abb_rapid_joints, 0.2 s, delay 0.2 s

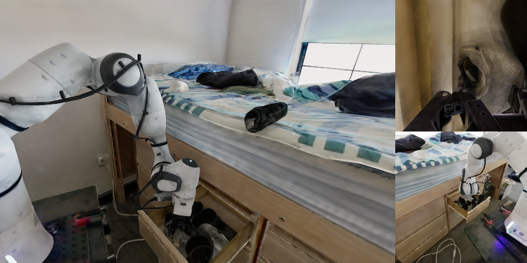R joints 21 55 -15 -120 37 160 51, 454 -9 -552, -19 -3 -98, 96 23 -19, 44. Camera 201 -520 176, 50 77 -40, 85 -52 6
MoveAbsJ [20.9,55.2,-14.8,-120.5,36.5,159.9,50.7], vmax, fine, tool0;
g_MoveTo 43.6;

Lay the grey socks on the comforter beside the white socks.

MoveAbsJ [22.0,51.7,-16.1,-123.3,36.3,159.6,51.0], vmax, fine, tool0;
g_MoveTo 3.2;
